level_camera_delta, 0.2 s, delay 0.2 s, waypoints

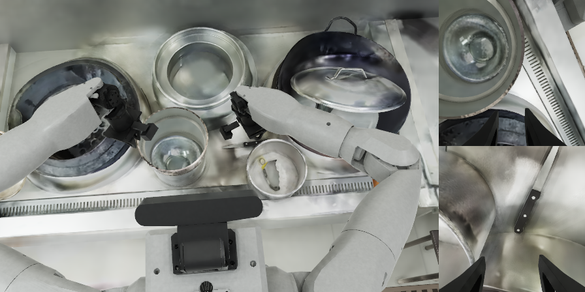R 106 1204 556, 21 97 -7, -42 16 89, 50. L -255 1036 450, 19 96 -18, -42 -9 -90, 24. Camera 1336, -1 92 39, 100 1 0

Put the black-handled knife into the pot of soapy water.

R502532505503525493489 L499500500500500500502
